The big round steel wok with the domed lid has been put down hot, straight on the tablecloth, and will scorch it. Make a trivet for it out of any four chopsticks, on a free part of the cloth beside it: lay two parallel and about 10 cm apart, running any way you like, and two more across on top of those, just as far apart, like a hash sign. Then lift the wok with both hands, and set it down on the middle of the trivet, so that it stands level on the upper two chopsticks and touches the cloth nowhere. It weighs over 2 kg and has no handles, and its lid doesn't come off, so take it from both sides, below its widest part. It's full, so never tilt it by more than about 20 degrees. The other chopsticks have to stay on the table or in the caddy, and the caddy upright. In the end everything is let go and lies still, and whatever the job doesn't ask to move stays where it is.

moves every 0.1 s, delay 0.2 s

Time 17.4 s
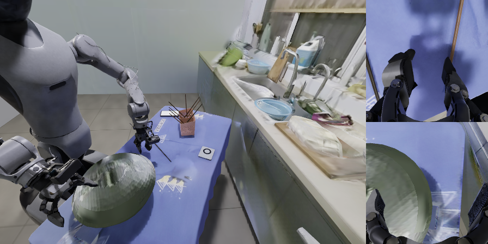C535 R426623312576561477473497404121e310615352 L438669416506594466424482437036e407590506

L480500503496499501500
L493500502
L502498500
L502498500
L501498500
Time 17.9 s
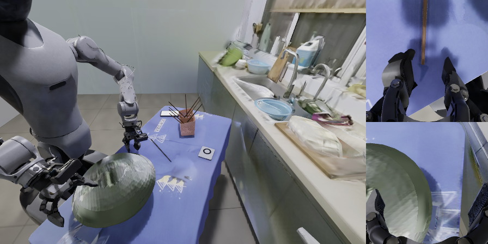C535 R426623312576561477473497404121e310615352 L427669417505592460425477438036e400590514

hold
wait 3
L502510499500502500500
L503521498500504500500
L502523498501504500500
L501519499501503500500
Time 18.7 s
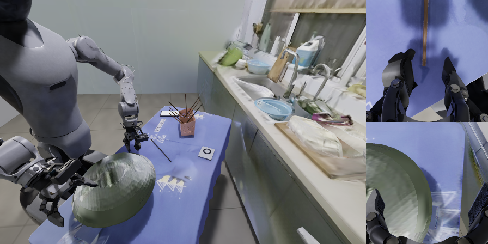C535 R426623312576561477473497404121e310615352 L428672417504591460423477440036e400590513

L500513498
L499511500
L499508499500501500464
L499509501500500500464
L496506502501500501477
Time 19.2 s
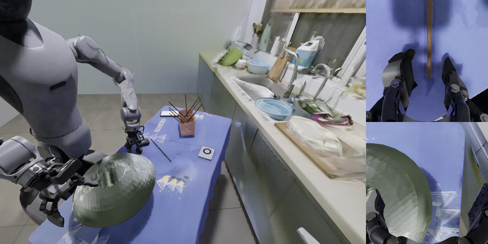C535 R426623312576561477473497404121e310615352 L429678416504591459422478442024e400592511

L497502503
L497497504
L497492503
L498487502
L500484500
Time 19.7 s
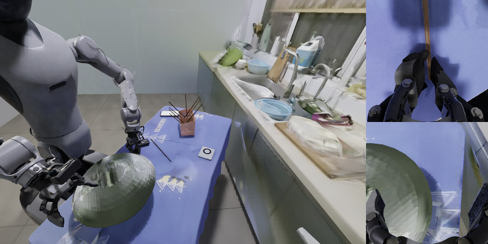C535 R426623312576561477473497404121e310615352 L428677416503592460422478442000e400592511

L501490500
L501496500
hold
hold
L498500502503495496528
